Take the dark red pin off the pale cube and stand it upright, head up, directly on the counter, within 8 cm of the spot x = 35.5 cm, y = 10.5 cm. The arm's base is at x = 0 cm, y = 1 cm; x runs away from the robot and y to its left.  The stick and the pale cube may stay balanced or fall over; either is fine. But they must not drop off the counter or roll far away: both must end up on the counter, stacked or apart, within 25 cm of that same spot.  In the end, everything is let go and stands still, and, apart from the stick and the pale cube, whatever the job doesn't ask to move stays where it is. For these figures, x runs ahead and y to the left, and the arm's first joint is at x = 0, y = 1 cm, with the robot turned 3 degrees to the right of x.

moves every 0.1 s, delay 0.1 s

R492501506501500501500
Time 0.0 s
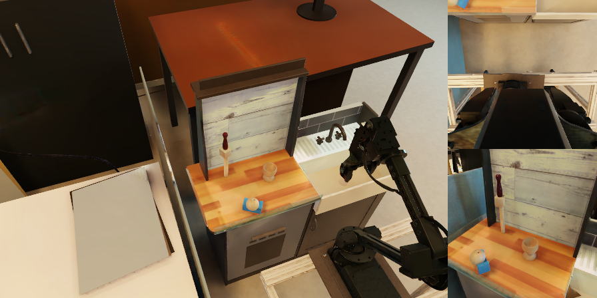C548 R581658370504600504406505467056

R486501513504502501500
R472503523505501502500
R462504531507500502500
R453506536507498502500
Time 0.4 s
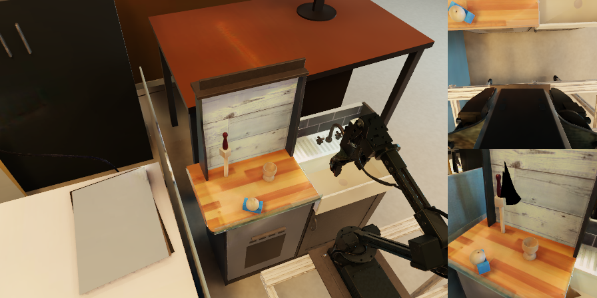C548 R573659376502600510405504471056

R448507539507498503500
R448508541507499502500
R448509541507500502500
R448510541508500502500
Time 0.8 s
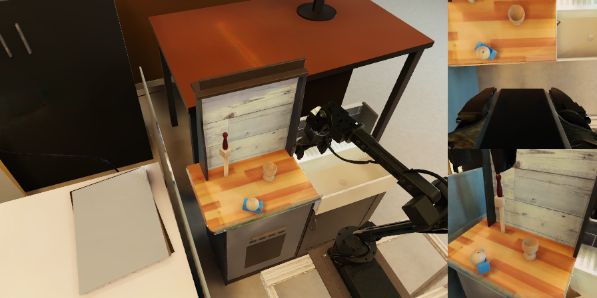C548 R553660392496598520404502471056

R448511541508501502500
R448512541507501502500
R449514541507501502500
R449516541508501502500
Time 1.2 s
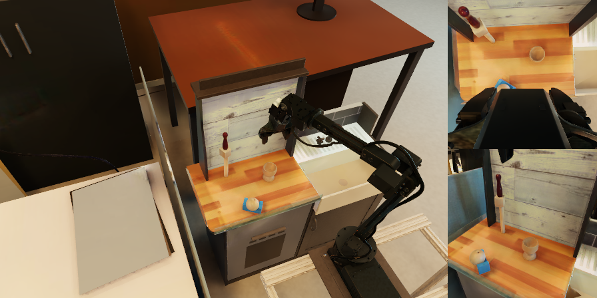C548 R533663409493595531404501472056

R450518541508501503500
R454522537507501503500
R460525533506502502500
R469525525504502501500
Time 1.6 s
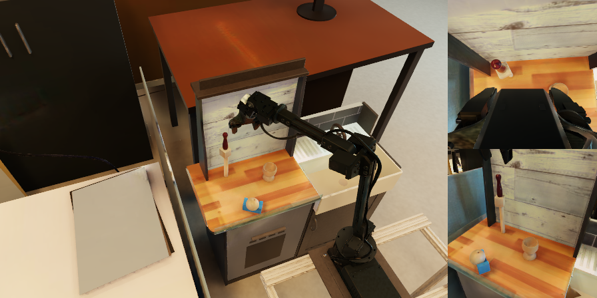C548 R514669424489591541404500474056

R476524518
R485518512
R490514509
R496507505
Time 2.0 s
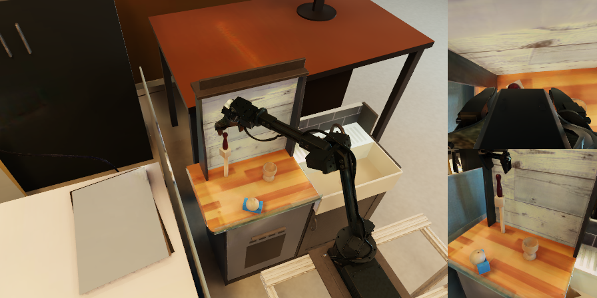C548 R505677430489590542403500474056

R499502504
R500498503
R501498503
R500498503
R500498503
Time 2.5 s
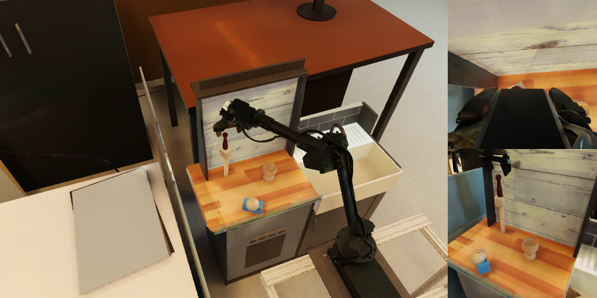C548 R504678431489590542403501474056

hold
hold
hold
hold
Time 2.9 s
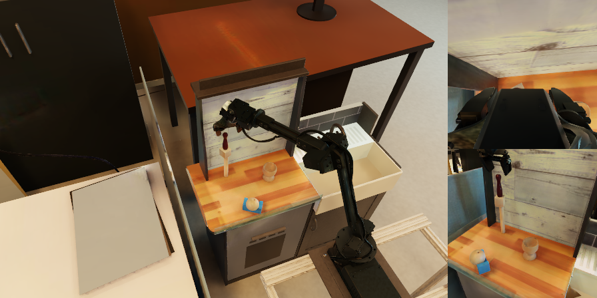C548 R504678431489590543403500475056

hold
R497506502500500500494
R494513503500500500494
R495517502500500499488
R496519501499500499488
R498515500499500499488
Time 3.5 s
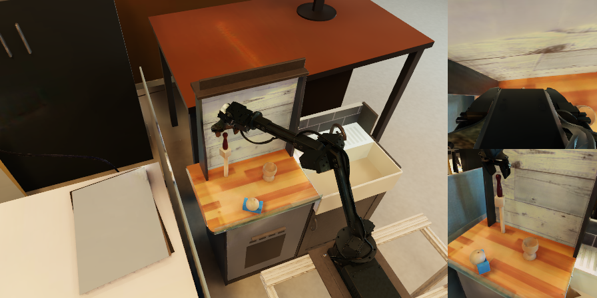C548 R503682433489589544403500475045

R499512498499499499491
R501508498499499499488
R500505498499500499488
R501503499499500500488
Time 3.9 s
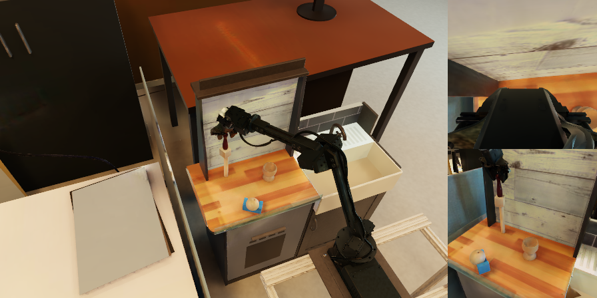C548 R502685433489589544403500475028

R500503499499500500488
R500503498499500499489
R501503499499500499491
R500501499500500500491
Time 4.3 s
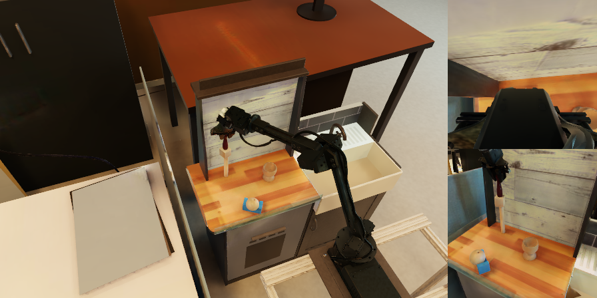C548 R502685433488589544403500475017

R500502498499500500495
R500502499499500500495
R500494499500500500494
R501486499500500499504
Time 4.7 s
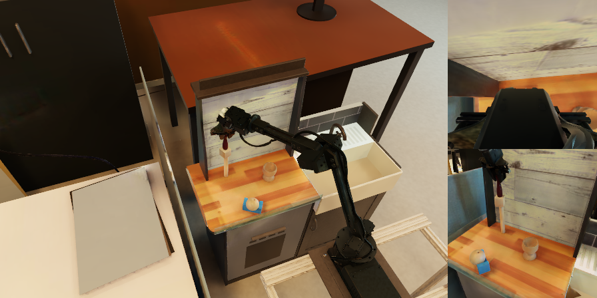C548 R502685433488589544403500475016

R502478498
R505474496
R504481497
R501486499
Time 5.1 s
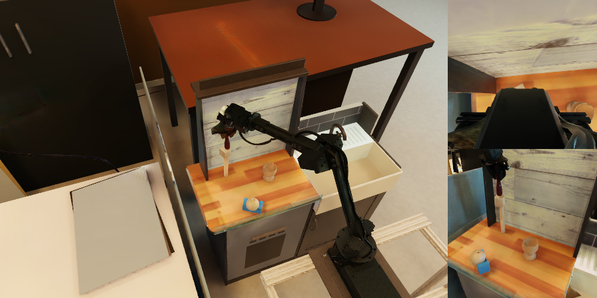C548 R503682432491590542403502476016

R500491500
R500494500
R501494500
R500493500
R500494500
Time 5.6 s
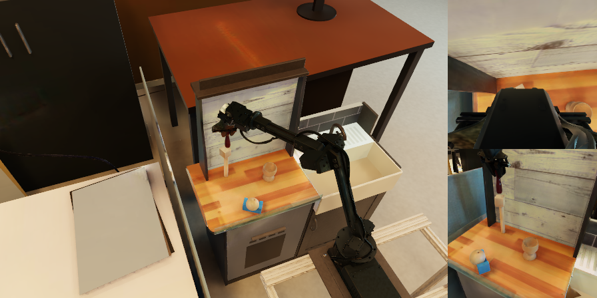C548 R504681431491590543403502475016

R500496500
R500498500
hold
hold
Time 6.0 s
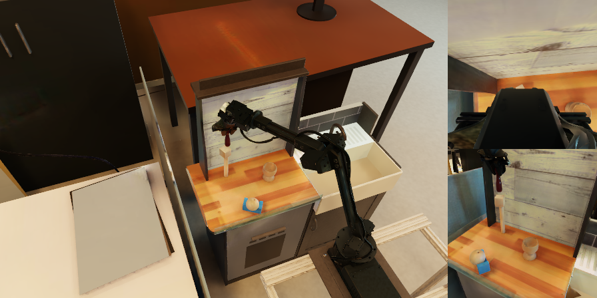C548 R504680431490590543403502475016

hold
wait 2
R508501496
R516500491
R527505485
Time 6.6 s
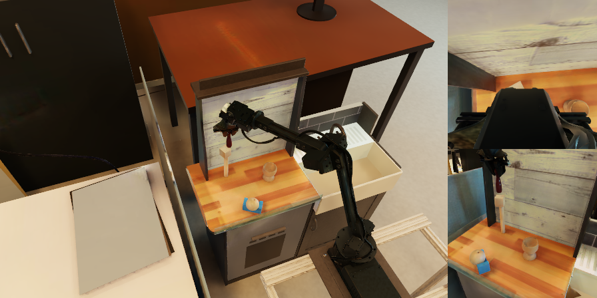C548 R506680430491590542403503475016

R535508481
R536518481
R533523485
R527532490
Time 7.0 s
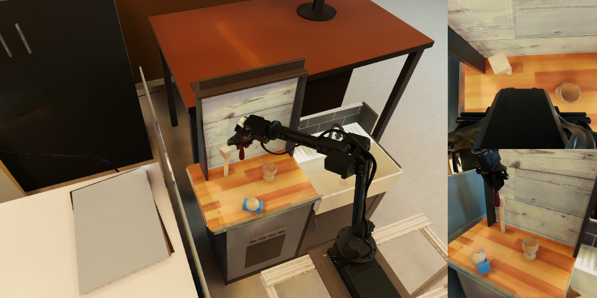C548 R516686421489590542404502472016

R521537492
R515542495
R512545497
R509547499
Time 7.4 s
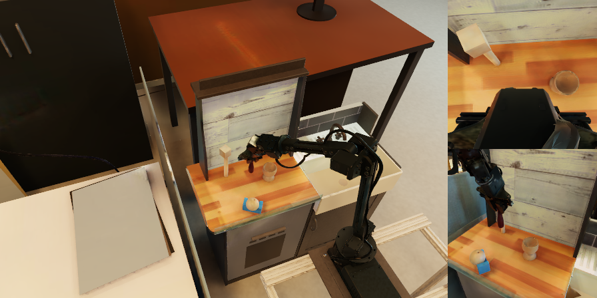C548 R523697418488589544404501473016

R509554497498501498500
R508546499
R506539498497500498500
R505529499
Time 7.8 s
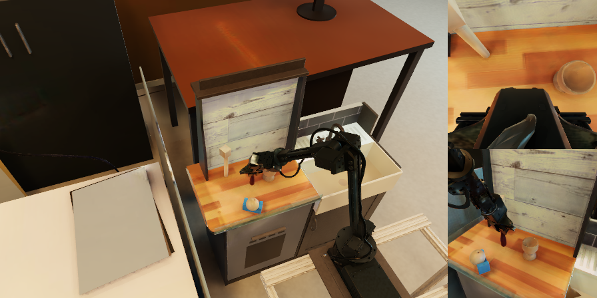C548 R524714418488588545404501474016

R504522499
R504516499
R504512500
R503508500
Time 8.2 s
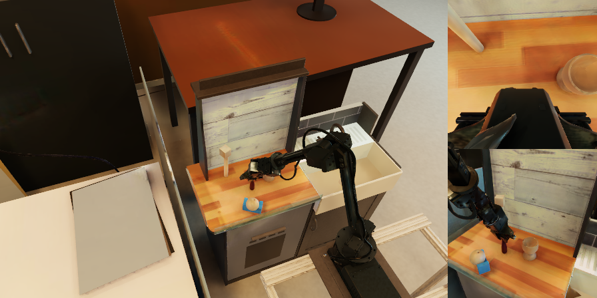C548 R525721418489589545404501473016

R503506499
R503506499
R504506500
R503506500
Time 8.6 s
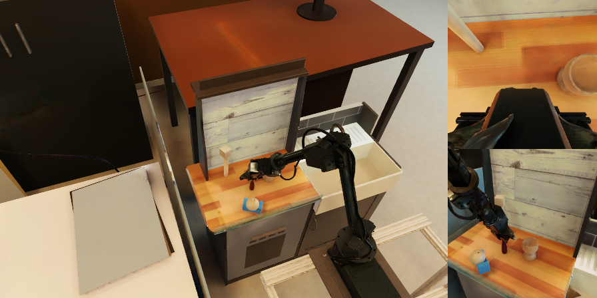C548 R525721418489589545404501473016

R503506499
R503505499
R503505499
R503504499
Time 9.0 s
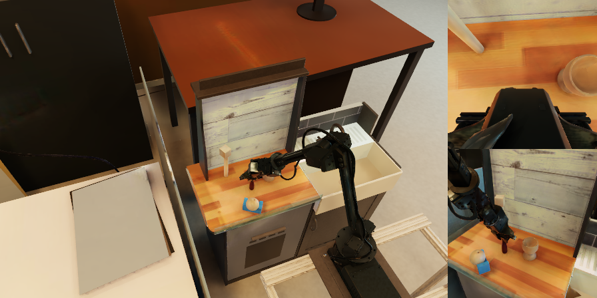C548 R525721418488588545404501473016

R502504499
R502503499
R502502499
R501502500
R501502499
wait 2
R500501499500500500522
R501501500500501500522
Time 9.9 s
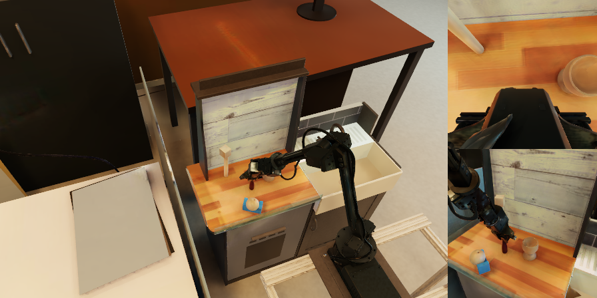C548 R525722418489589545403501474020

R500499500500500500514
R494490505503499502500
R495492504503500502500
R496494502
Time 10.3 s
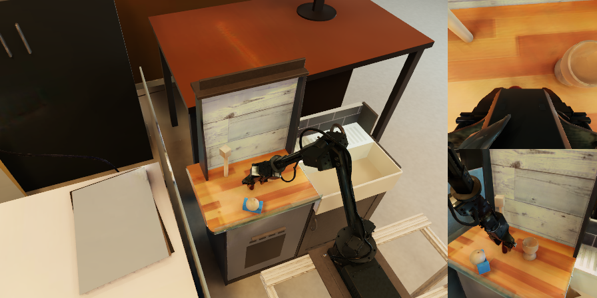C548 R527726417492590542403503475037

R497496501
R498488501
R498481501
R499469499500501501513
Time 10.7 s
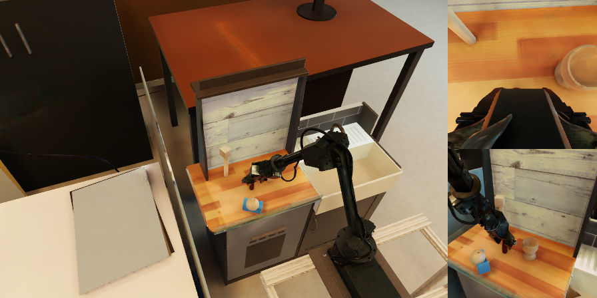C548 R526723417490590543404502473038

R501460498500501501513
R501453496502500502513
R503453494502500502507
R503463495
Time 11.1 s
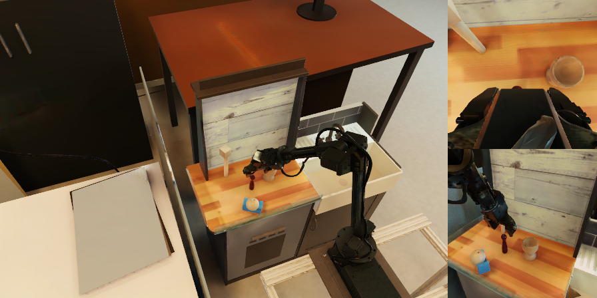C548 R527709416491590543404502473054

R503473496
R501486497
R500494498
hold
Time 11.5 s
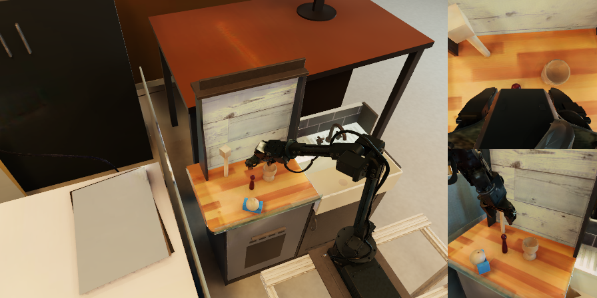C548 R528700415489589544404501474056

hold
hold
hold
hold
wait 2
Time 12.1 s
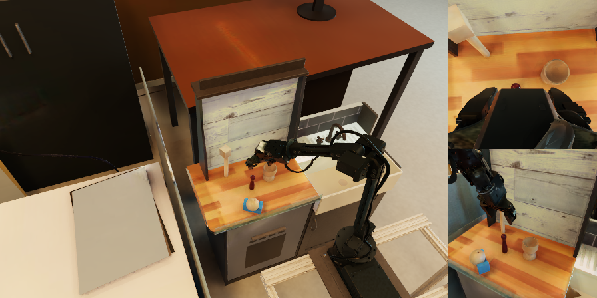C548 R528699415490589544403502474056

hold
hold
hold
hold
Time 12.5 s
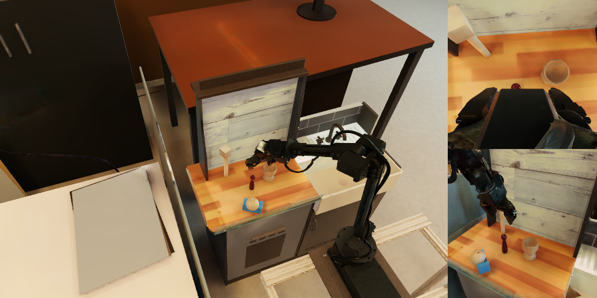C548 R528699415490589544403501474056

hold
hold
hold
hold
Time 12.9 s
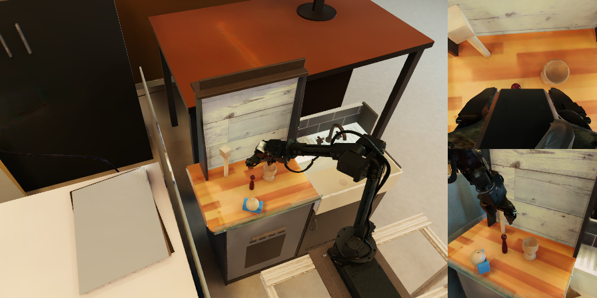C548 R528699415490589544403501474056

done
